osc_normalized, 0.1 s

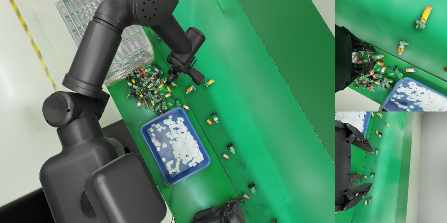R 371 -332 234, 78 22 -59, 27 -96 0, 108. L 310 307 34, -28 -10 -95, -80 -53 29, 35. Camera 207 89 1047, 3 7 -100, 93 -38 0

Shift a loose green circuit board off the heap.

[0.000, 0.000, 0.000, 0.000, 0.000, 0.000, -1.00, 0.088, 0.044, -0.003, 0.000, -0.004, 0.000, 1.00]
